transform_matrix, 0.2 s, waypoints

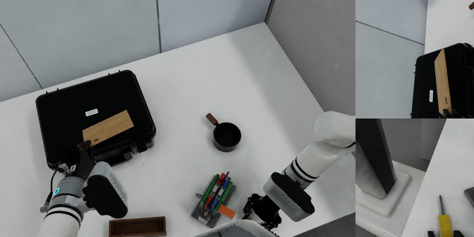R 173 -216 22, -18 47 -86, 94 35 0, 31. L 424 98 201, 83 -24 -50, -54 -14 -83, 5. Camera 90 12 841, 45 -17 -88, -35 -94 0
right matrix: -0.299 0.937 -0.180 0.173 0.809 0.349 0.473 -0.216 0.506 -0.004 -0.863 0.022; gripper: 0.031
left matrix: -0.129 -0.543 0.830 0.424 -0.961 -0.138 -0.239 0.098 0.245 -0.828 -0.504 0.201; gripper: 0.005

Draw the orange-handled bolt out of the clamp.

right matrix: -0.259 0.951 -0.167 0.180 0.834 0.308 0.458 -0.226 0.487 -0.020 -0.873 0.047; gripper: 0.032
left matrix: -0.003 -0.696 0.718 0.429 -0.934 -0.254 -0.251 0.100 0.357 -0.671 -0.650 0.219; gripper: 0.000
